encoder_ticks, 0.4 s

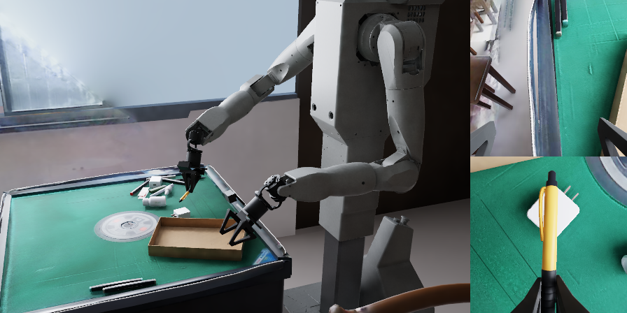R joints -27 -45 51 85 -21 -45 31, 580 -208 83, 25 33 -91, 80 -60 0, 12. L joints -6 8 -1 -98 0 40 1, 594 267 127, 78 4 -62, -4 -99 -12, 89. Torso joints -170. Base. Camera 1053 1552 882, -33 -88 -34, -94 35 0
1746,1539,2630,3019,1814,1534,2402,12,1979,2139,2035,933,2052,2506,2056,89,-170,0,0,2048

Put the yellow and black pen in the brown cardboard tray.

1735,1644,2663,3036,1837,1458,2349,0,1979,2139,2035,933,2052,2506,2056,89,-170,0,0,2048
